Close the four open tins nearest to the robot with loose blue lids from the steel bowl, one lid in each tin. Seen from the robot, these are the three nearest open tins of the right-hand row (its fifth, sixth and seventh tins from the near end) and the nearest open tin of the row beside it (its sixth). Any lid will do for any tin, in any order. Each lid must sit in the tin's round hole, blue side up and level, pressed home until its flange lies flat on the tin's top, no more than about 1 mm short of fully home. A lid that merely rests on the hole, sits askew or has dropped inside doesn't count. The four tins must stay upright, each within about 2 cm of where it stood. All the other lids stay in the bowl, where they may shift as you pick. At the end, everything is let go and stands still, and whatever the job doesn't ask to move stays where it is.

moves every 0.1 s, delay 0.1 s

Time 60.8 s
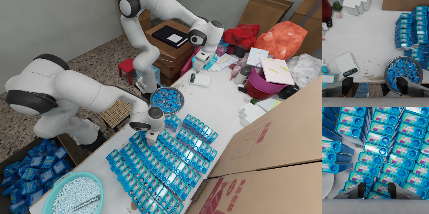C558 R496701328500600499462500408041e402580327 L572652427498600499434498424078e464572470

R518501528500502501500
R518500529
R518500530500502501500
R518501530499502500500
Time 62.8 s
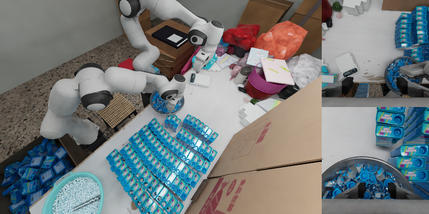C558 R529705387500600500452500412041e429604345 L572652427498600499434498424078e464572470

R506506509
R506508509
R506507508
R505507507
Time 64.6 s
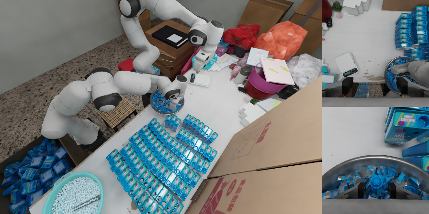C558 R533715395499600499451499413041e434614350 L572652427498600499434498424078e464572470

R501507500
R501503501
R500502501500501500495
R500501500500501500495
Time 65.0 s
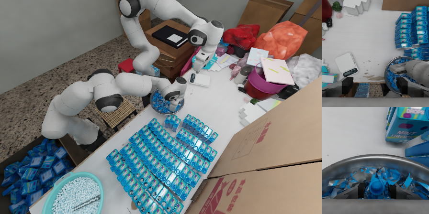C558 R533719395499600499451499413040e435616350 L572652427498600499434498424078e464572470

R500500500500500500495
R500500500500500500495
R500500500500500500495
R500500500500500500495
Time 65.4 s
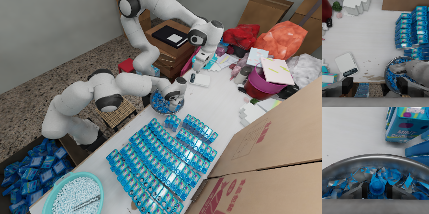C558 R533719395499600499451499413029e435617350 L572652427498600499434498424078e464572470

R500500500500500500495
R500500500500500500495
R500500500500500500495
R500492500500500500509
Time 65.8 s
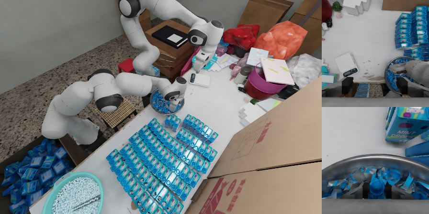C558 R533719395499600499451499413028e435616350 L572652427498600499434498424078e464572470

R500484500
R497469494
R493460489
R493474491
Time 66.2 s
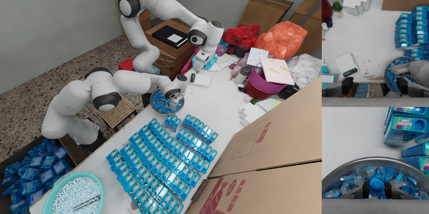C558 R533710394500600499451499413028e433613350 L572652427498600499434498424078e464572470

R496493497
R499507502
R501504501
R501497499
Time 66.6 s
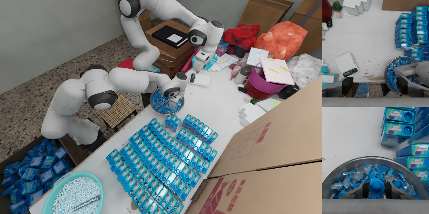C558 R532707392499600499451499413028e431609348 L572652427498600499434498424078e464572470

hold
hold
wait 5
R496497492
R492495484500499500500
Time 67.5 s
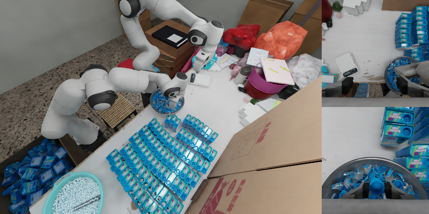C558 R532706392499600499451499413028e431608347 L572652427498600499434498424078e464572470

R487493474500498500500
R484493471501497500500
R483495471501497500500
R483496471501497500500
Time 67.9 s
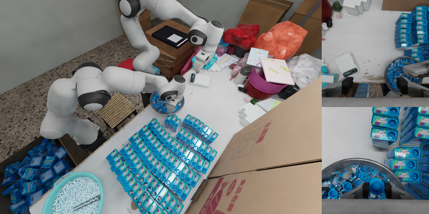C558 R526703380499600499454499411028e426600342 L572652427498600499434498424078e464572470

R483499471501496500500
R483500471501496500500
R484500470500496500500
R484500471500496500500
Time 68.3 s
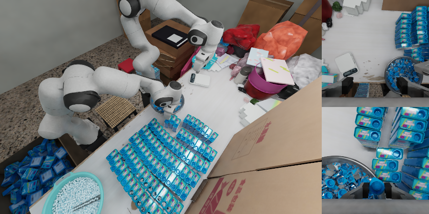C558 R520703369499600499458499409028e421594337 L572652427498600499434498424078e464572470

R484500471501495499500
R484501470501495499500
R484501470501496500500
R484501471500496500500
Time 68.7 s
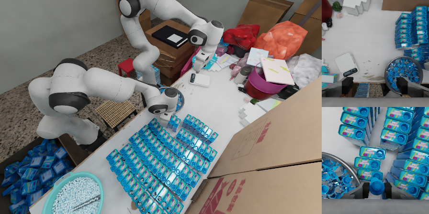C558 R513703356500600499464499407028e416589333 L572652427498600499434498424078e464572470

R484500471501496500500
R484501470501496500500
R485501471501495500500
R485501471500495500500
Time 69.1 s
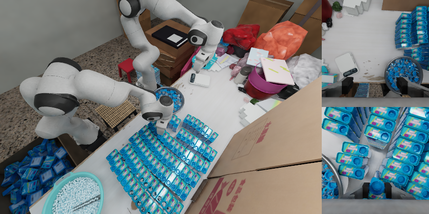C558 R507703343500600499470499405028e411585329 L572652427498600499434498424078e464572470

R484500471500496500500
R484500470501496500500
R485501470501496500500
R485501470501496500500
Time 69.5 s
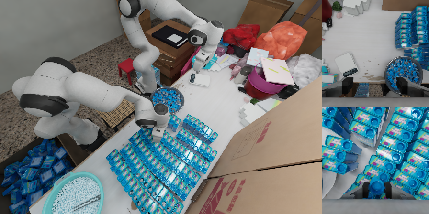C558 R500704331500600499476499403028e406582326 L572652427498600499434498424078e464572470

R485500471500495499500
R484500471500495499500
R484501470500496500500
R485501470501496500500
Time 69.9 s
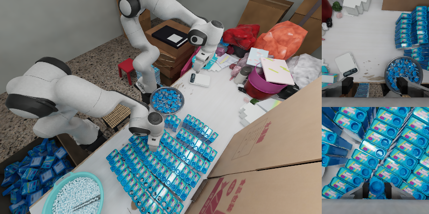C558 R493704318500600499483499401028e402580324 L572652427498600499434498424078e464572470

R486500470501496500500
R485501470501496500500
R485501470500496500500
R485501470500495499500
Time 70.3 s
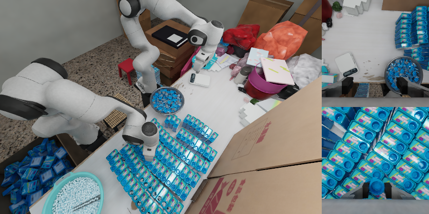C558 R487705306499600499489499401028e399579321 L572652427498600499434498424078e464572470

R485500471500495499500
R485500470501496500500
R485501470501496500500
R485501469500496500500
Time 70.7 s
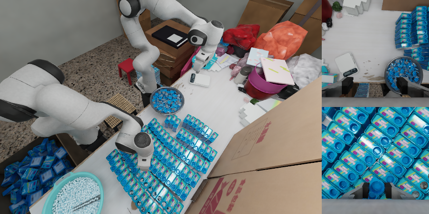C558 R480705293500600499495499400028e396578318 L572652427498600499434498424078e464572470

R485502470500496500500
R485502471500496500500
R488504474
R490505478501498499500
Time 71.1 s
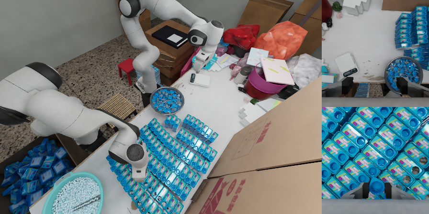C558 R474706281500600499501499400028e394578316 L572652427498600499434498424078e464572470

R494505485
R495505488500498500500
R496505490
R497505490
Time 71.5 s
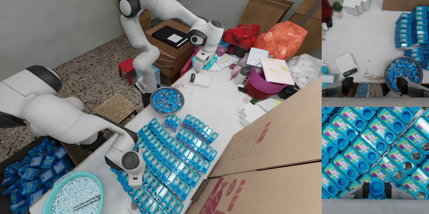C558 R470708275500600499503499400028e394579313 L572652427498600499434498424078e464572470

R496506488
R497506488
R498506490
R499506492
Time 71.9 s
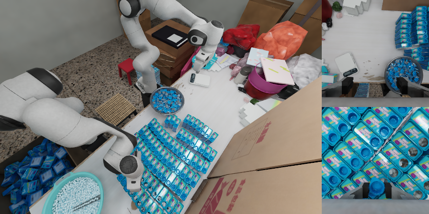C558 R468710271500600499504499400028e394579311 L572652427498600499434498424078e464572470

R498505493
R498505493
R499505493
R499505494
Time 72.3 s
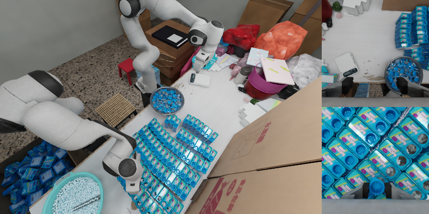C558 R467712268500600499504499400028e395580310 L572652427498600499434498424078e464572470

R500504495
R500502497
R501501498
R502501499
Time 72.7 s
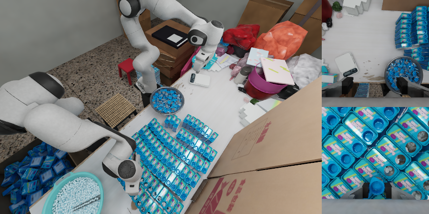C558 R467713267500600499504499400028e396581309 L572652427498600499434498424078e464572470

R502501499
R502501499
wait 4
R500502499
R499505499
R500506500
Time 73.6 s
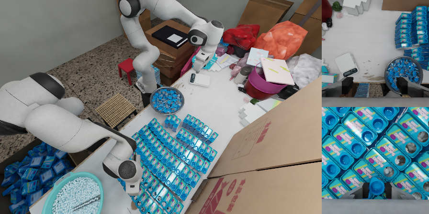C558 R467714267500600499504499400028e396581308 L572652427498600499434498424078e464572470

R500505500
R500502500
R500501500
R500501500500501500514
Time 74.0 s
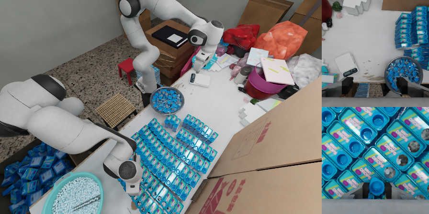C558 R467715267500600499504499400028e397582308 L572652427498600499434498424078e464572470

R500501500500501500509
hold
hold
hold
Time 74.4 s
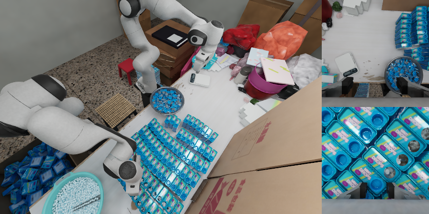C558 R467716267500600499503499400035e397582307 L572652427498600499434498424078e464572470

hold
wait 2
R500497501500502500495
R500495501500504500495
R500495501500508500495
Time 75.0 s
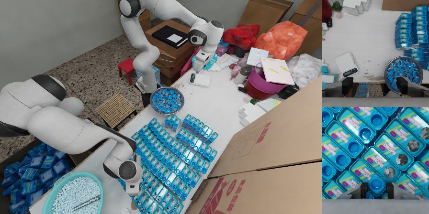C558 R467715267500600499501499400029e397582308 L572652427498600499434498424078e464572470

R499497501501511500495
R499499501500512500495
R499500500500512500495
R500500501500510500495
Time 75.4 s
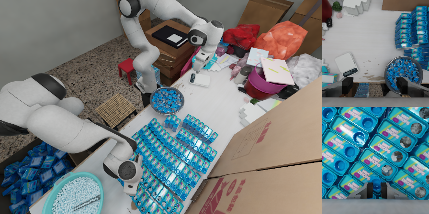C558 R467715267500600499485499401017e397582308 L572652427498600499434498424078e464572470

R499501500500508500495
R499502500500504500495
R500503500500501500495
R500505501500500500495
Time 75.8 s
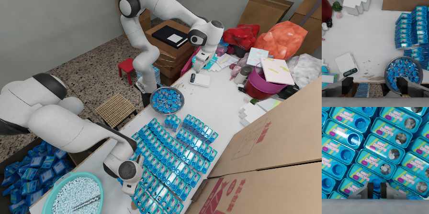C558 R467715267500600499476499403006e398582309 L572652427498600499434498424078e464572470

R499507500
R499505500
R499503500500500500496
R499503501
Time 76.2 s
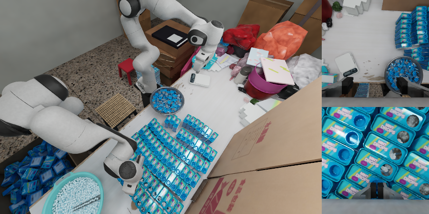C558 R467716267500600499476499403002e398582308 L572652427498600499434498424078e464572470

R499503501
R499494500
R500486500
R500470500500500500540
R499460501501500500540
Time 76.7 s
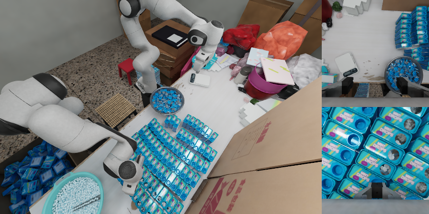C558 R467713267500600499476499403004e396581310 L572652427498600499434498424078e464572470

R498461502501500500540
R498468501501500500540
R499484501501500500533
R499495501501500500521
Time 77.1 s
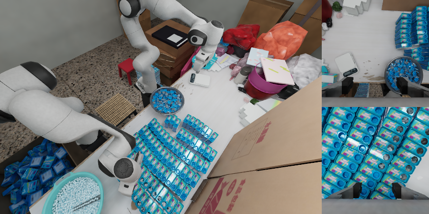C558 R467699267500600499476499403066e389576316 L572652427498600499434498424078e464572470

R499501501
hold
hold
hold
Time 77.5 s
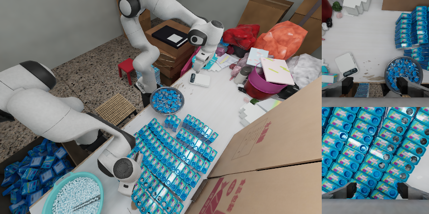C558 R467698267500600499476499403077e388576316 L572652427498600499434498424078e464572470

hold
hold
hold
hold
hold
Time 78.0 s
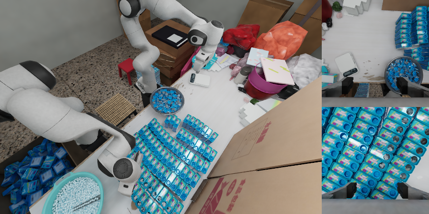C558 R467698267500600499476500403077e388576316 L572652427498600499434498424078e464572470

hold
hold
hold
hold
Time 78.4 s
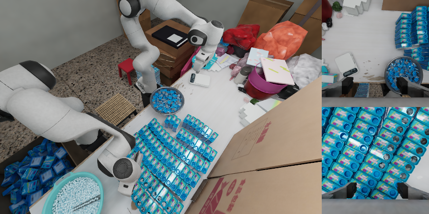C558 R467698267500600499476500403077e388576316 L572652427498600499434498424078e464572470

hold
hold
hold
hold
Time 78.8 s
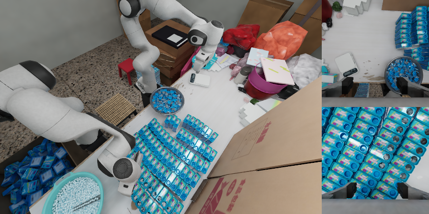C558 R467698267500600499476500403077e388576316 L572652427498600499434498424078e464572470

done
